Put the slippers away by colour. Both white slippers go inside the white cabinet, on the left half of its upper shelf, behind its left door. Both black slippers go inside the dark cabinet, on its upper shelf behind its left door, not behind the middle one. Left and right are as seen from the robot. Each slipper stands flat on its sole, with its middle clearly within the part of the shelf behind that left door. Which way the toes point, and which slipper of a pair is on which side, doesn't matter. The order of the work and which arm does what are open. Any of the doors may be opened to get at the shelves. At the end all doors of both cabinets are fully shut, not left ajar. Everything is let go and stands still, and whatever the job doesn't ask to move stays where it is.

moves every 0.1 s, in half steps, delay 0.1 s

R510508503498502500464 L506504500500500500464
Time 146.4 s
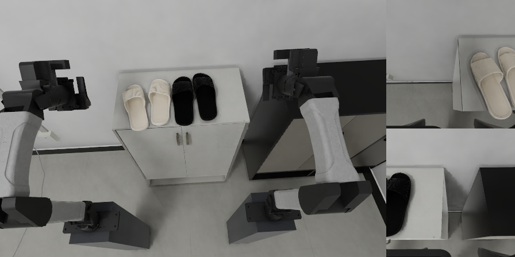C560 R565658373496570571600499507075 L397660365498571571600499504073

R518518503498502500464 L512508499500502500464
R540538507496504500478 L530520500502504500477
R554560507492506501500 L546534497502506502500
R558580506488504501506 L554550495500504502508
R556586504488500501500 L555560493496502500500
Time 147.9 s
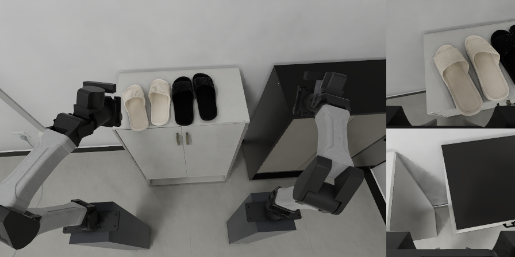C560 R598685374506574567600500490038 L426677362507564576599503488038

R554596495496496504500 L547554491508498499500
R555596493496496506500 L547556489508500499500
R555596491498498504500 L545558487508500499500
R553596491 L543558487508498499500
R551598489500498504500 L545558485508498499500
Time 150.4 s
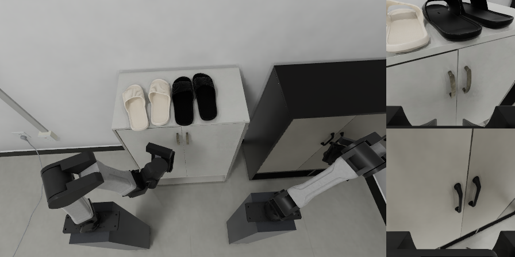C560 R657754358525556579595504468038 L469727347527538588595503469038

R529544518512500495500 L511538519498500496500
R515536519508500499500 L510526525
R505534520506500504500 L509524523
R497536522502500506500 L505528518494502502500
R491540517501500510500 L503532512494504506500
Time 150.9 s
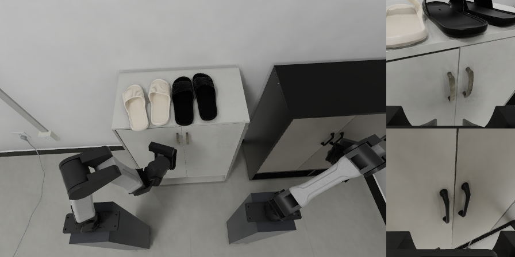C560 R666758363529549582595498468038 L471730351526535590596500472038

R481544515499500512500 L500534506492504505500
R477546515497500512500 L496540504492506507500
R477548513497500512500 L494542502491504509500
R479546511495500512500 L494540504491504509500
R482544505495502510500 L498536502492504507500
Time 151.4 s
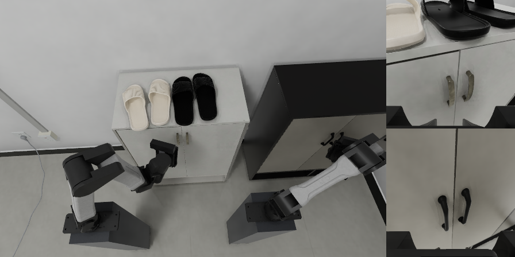C560 R667760367528547584595498469038 L473731354527535590596500471038

R482544501495502510500 L494536502492504507500
R478546497495504512500 L492538497491504509500
R478546495493504512500 L490540493491504509500
R476542492493504512500 L490538493491504509500
R478540493493502510500 L490538493491504509500
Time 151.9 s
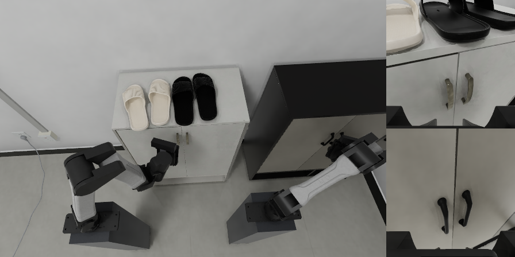C560 R668760368528547584595498469038 L474731355527535590596499471038

R478540493495502512500 L490538493492504507500
R478540493495502512500 L490532493494502508500
R478536493495502510500 L492518494496502504500
R484524495496502506500 L496508496
R492510497 L496506496
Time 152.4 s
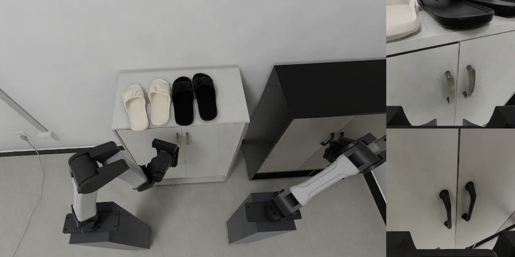C560 R666764368527549583595501468038 L473735355528539588595501470038

R496504498 L494504498
R496502496 L494504498
R496502496 L494504498
R496502496 L494504498
R496502496 L494504498
R496502496 L494504498
R496502496 L496504498
R496502496 L496502498
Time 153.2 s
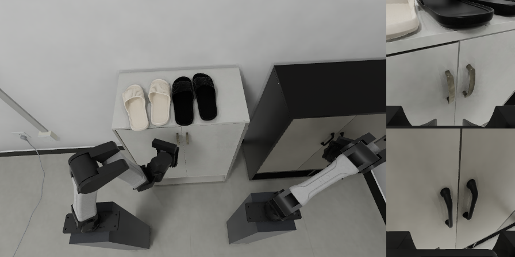C560 R665765368527550582595501468038 L473735355528539588595501469038

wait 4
R504498500
R502498500
hold
hold
R505500512 L505502510
R507502522502500500500 L509504519
R519510547504500498500 L519512545
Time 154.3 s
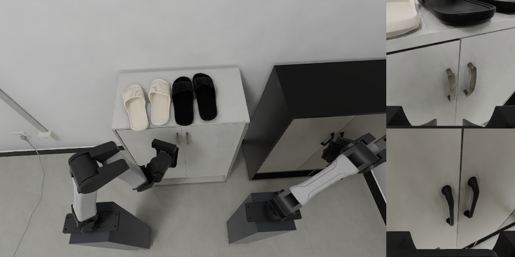C560 R665765368527550582595502467038 L472736355527540588595502470038

R527518574508500499500 L534514568
R525516574506500498500 L542504569504502496500
R518514563506502498500 L540496559504504494500
R517510551506504500500 L537496546504506496500
R520508537504504500500 L532498536502506496500
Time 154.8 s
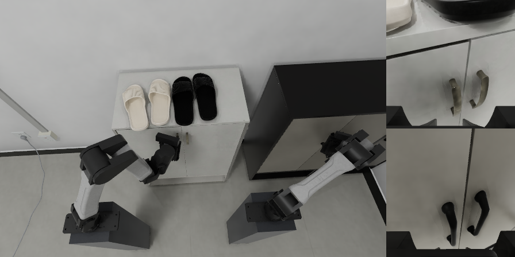C560 R668768378527548584595502469038 L474740364525540588596503471038

R516504527 L526496528
R511500519502502500492 L521492517502504496491
R507502512502502500492 L521490513502502496491
R503504510 L519490511
R501506510 L513490511
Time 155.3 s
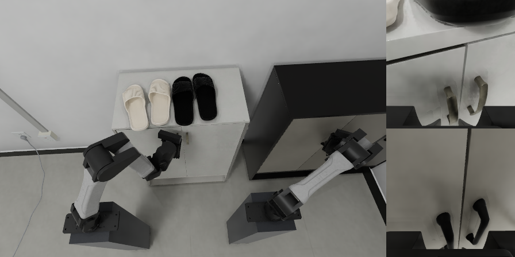C560 R670769381528546584595502468029 L476741367528541587595502469028

R501504510 L513492511
R501502510 L513492511
R503498508 L511492509
R504496506 L506496504
R504498502
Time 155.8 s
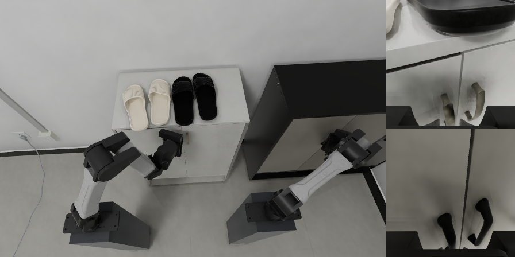C560 R669770382528546584594502467030 L478740368528539588595501469029

hold
R500500500500500500494 L498502500500500502494
R500500500500500500494 L498502500500500502494
hold
hold
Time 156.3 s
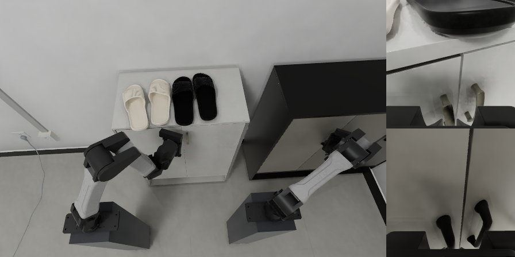C560 R670770382528546584594502467023 L478740368528539588595501469021

hold
hold
hold
R500500500500500500476 L500502500500500500477
R500498500500500500476 L500502498500500500477
R502500498500500500490 L498502500500500500489
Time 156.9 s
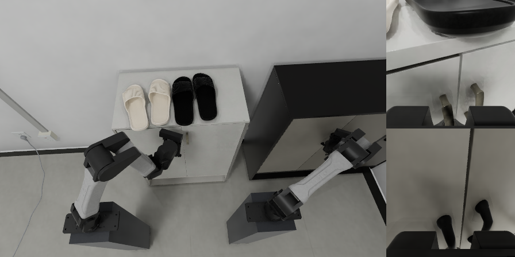C560 R669770382528546584595503468009 L478740368529539588595501469010

R502498498500500498493 L498500500500500502490
R502498498500500498493 L500500500500500502490
R504498498500502498493 L498502500
L498502500
L498500500
R503498488498504500493 L497502486498504502490
R501498478498508500493 L496502474496508502490
R495500450494518502493 L491502445490518505490
R491500423490526503493 L483502417486528507490
R484500407488530507493 L479504396481534509490
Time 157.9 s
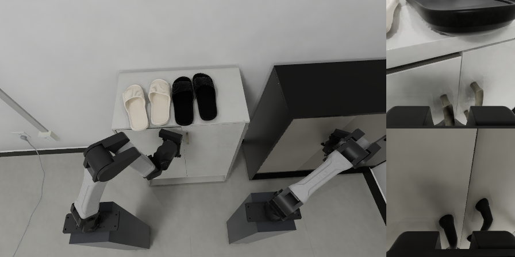C560 R669770381531545583594500465007 L478740366531540586594500466010

R476500398487532513493 L471502392481536513490
R468500400485532513493 L464502398483536513490
R464500406487532513493 L462502399483538515491
R458500407487532515494 L454502401485538517491
R452500411487532515494 L450502403485540517491
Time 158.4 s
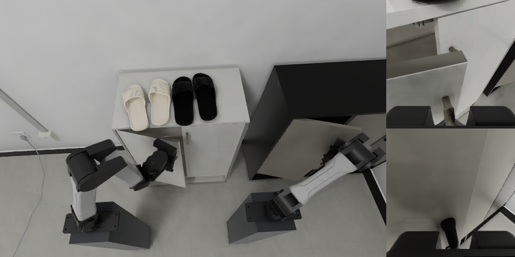C560 R667769363547551572584499446007 L474740348546549574585498448009

R447500412487532515494 L446500406485538517491
R447500426489526513494 L445500418489534515491
R448500439491522513494 L446500428491530513491
R457498459493512512494 L459500451495522510491
R464498472495506510494 L472498468497516508491
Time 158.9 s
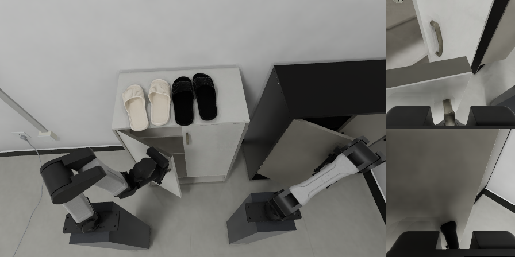C560 R661769349559556558571499430007 L466740333555559559574499433010

R471498484495500510530 L481498483500512506527
R473498490497498510530 L483498487502508504527
R474498492497496508526 L483498487502508504524
R478496495497496508500 L485498485
R482494497497496508500 L487496487
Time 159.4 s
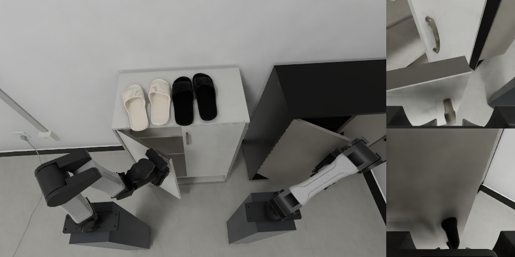C560 R659770347559558556569499428037 L464740332556560558571502430037

R486492499498496506500 L491498489
R494490504 L497500492
R496494504 L499502492
R494502502 L498502494
R494504500
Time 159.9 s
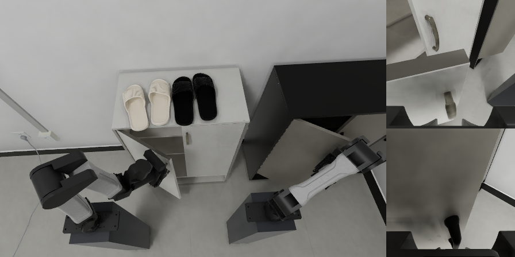C560 R657769347558559556570500428036 L463740331557560556570501428036

R491494491 L496496494
R485486485 L493490492
R478462473500500500464 L481478481
R476442464500502498464 L474472472
R480430463500502498478 L470472468
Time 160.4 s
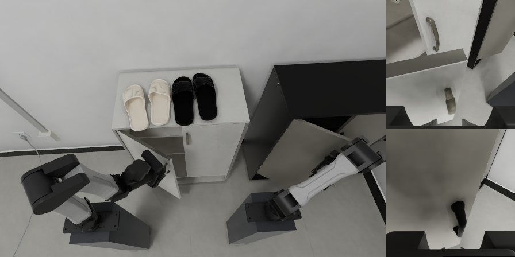C560 R651767344554562556571502429011 L461737329558559557570501428036

R508406474494502502500 L474464472494502508464
R525390486489504509500 L478458475487504513464
R532384496485504513500 L487450483483506519478
R530394500483504517500 L502442496481510521500
R514412493476506525500 L509434513480512525500
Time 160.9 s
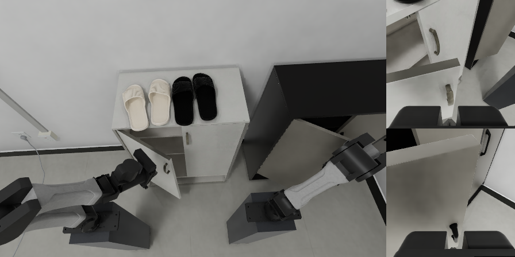C560 R655741344556561557570502429000 L458725326559560554568500427000

R499424484472506530500 L507430518480512527500
R491416481470508530500 L508424529478514529500
R491400487472508528500 L512424535478516529500
R490406497474506524500 L510454539478516531500
R492418503477506521500 L508484535478516531500
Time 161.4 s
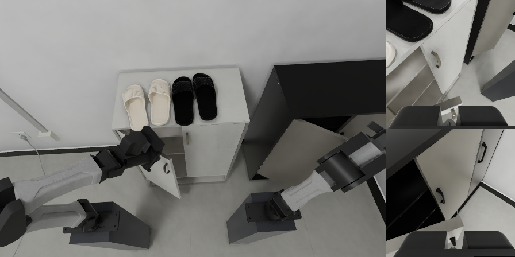C560 R659718348549570551570503428000 L463706335555569546563501423000

R492436507477508521500 L504504532476516529500
R490464499479508519500 L503512522481512523500
R503484520481508517500 L508514535485512519500
R514508539481508517500 L515518545487514519500
R521520553481508517500 L520522559487514519500
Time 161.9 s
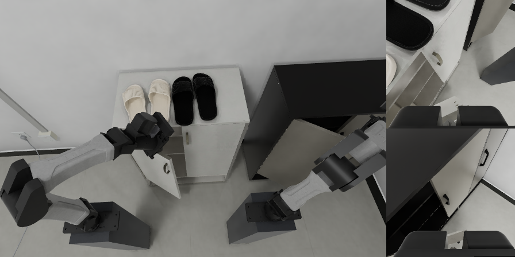C560 R659702353544577547571503429000 L465705341548581534557500418000

R522540562481508515500 L518534561489514519500
R522554560481510513500 L514542557489514519500
R526562558481510513500 L513548551489514519500
R521578549481512511500 L506556538489514517500
R516582537483512509500 L498556524491514513500
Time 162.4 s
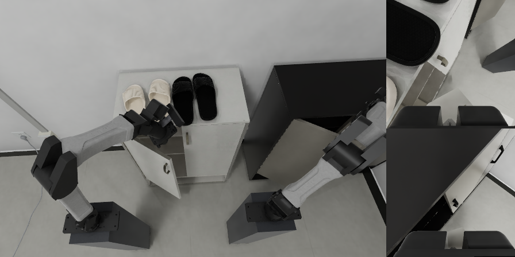C560 R661706368536584541572503430000 L467712352540588524551500414000

R512578525486512507500 L495550514493512512500
R508564501488512505500 L494538504497508508500
R507546482492514501500 L494528496500506504500
R506536472494514498500 L491524489
R508532474494512498500 L495520492
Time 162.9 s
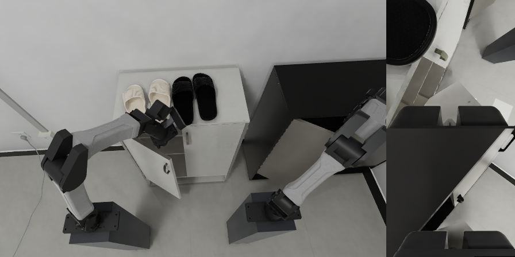C560 R659717371531588535570503429000 L465718352536592518547499412000

R515514481499510492500 L502508498
R527494490505510486500 L508498506508502495500
R525494488505510486500 L506498504508502495500
R525494488505510486500 L506500502506502494500
R523496487505510488500 L506500502506500496500
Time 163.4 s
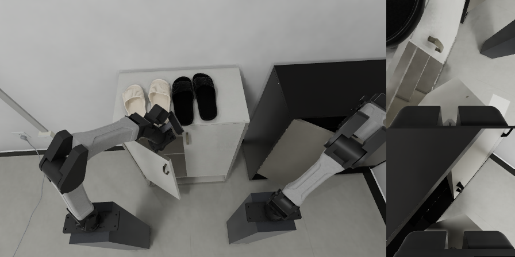C560 R655721367529590532569503428000 L462721349534593515546498411000

R523498487503510488500 L506500504506500496500
R523498487503510490500 L508500506508500497500
R525500488503510490500 L508500506508500495500
R525500490503510492500 L509500509508500495500
R527500492503510492500 L511498511508500497500
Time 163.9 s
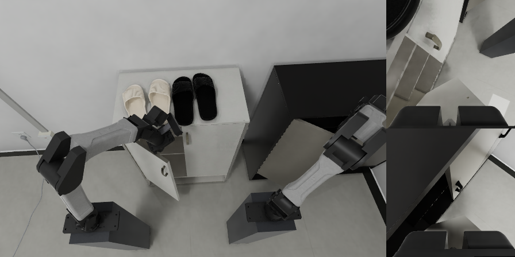C560 R654721366531590532569502428000 L461721347535593515546498411000

R526500494503508492500 L511498513506500496500
R526500494503508492500 L513498513506500496500
R526500494503508492500 L511498513506500496500
R526500494503508492500 L511498513506500496500
R524500494503508492500 L505500510
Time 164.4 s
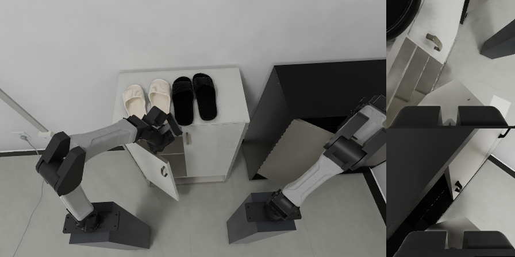C560 R655721366531589532569502427000 L462721348536592517546498411000

R520498495501506492500 L504500506
R512498499500504494500
R506498500
R502498504 L498502498
R500496504 L496502498
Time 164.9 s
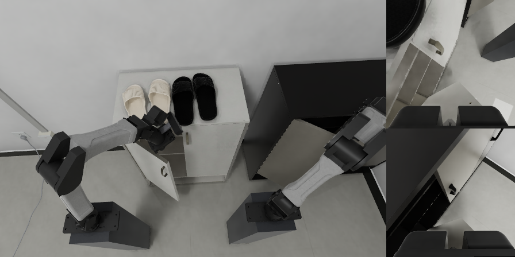C560 R657721365535588531566500425000 L463721349537591518546499411000

R500496504 L496502498
R500496504 L496502498
R498498504
R500496504
R500498504
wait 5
R495498490 L495500490500498502500
R487498479500502502500 L489500479500496502500
R471498454498504502500 L475498456498488502500
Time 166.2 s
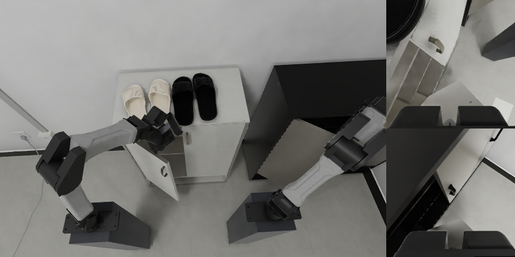C560 R657721364536588532566500425000 L462722348536592518546500411000

R458502433496506506500 L464492444500482502500
R451508417496508508500 L456492431496478502500
R441514412493508510500 L450494431496474504500
R433518416491506511500 L446496434494470504500
R431518421491504511500 L442498436494468504500
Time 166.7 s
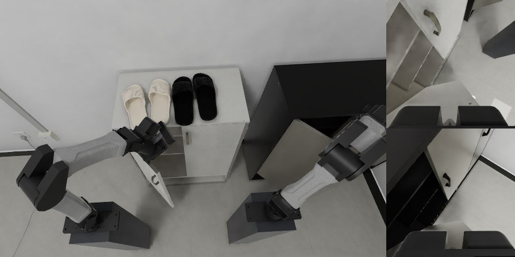C560 R650718353538587531563500423000 L454721337532592522554501416000

R426518429491502511500 L436500440492464503500
R422516433491502509500 L432502440492462505500
R416516439491498509500 L421502443490460507500
R409516442491496511500 L413504442487458509500
R409518446491494511500 L405506444485458509500
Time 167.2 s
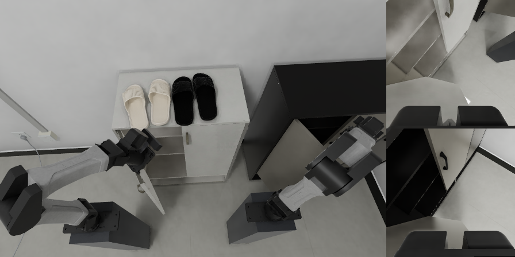C560 R637718341537588530562501422000 L444720328529591529569501428000

R401520452489490511500 L397510447483456511500
R390522459489484513500 L393510449483456511500
R386524461487480515500 L395510451483458511500
R386526465487478515500 L395510455483456509500
R382528466485474517500 L396510459483454509500
